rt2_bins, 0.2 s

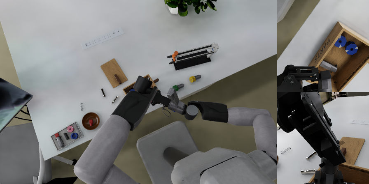R 449 46 156, 75 64 -18, 60 -76 -23, 25. L 460 35 217, 17 -23 -96, 78 63 -1, 31. Camera 283 172 1120, 20 -9 -98, -41 -91 0

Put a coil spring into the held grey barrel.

0 128 128 128 128 128 128 213 128 128 128 128 128 128 132
